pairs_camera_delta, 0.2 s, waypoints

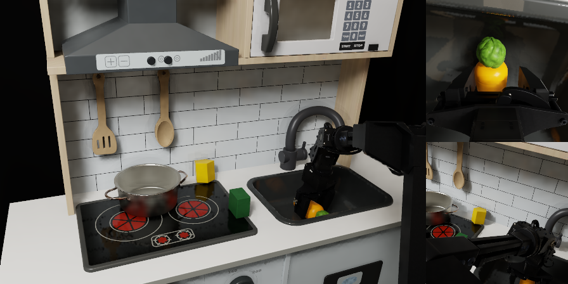R 201 136 805, -11 86 50, -88 15 -46, 52. Camera 467, 3 -92 -39

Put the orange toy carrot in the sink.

position x=-11 y=-35 z=-13 rotation rx=+0.8 ry=+2.1 rz=+0.9 grip=+1
